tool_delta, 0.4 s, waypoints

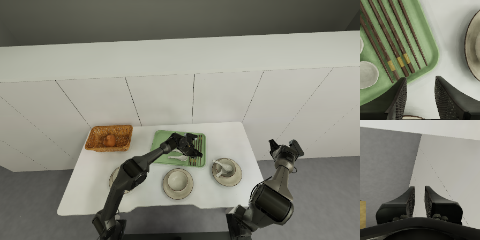R 481 776 397, 30 87 40, -27 -32 91, 14. L 56 873 459, 38 92 9, 81 -28 -51, 29. Camera 987, -2 76 65, 100 3 0

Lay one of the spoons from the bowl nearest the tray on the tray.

R500500500500500500499 L513542511501507559499
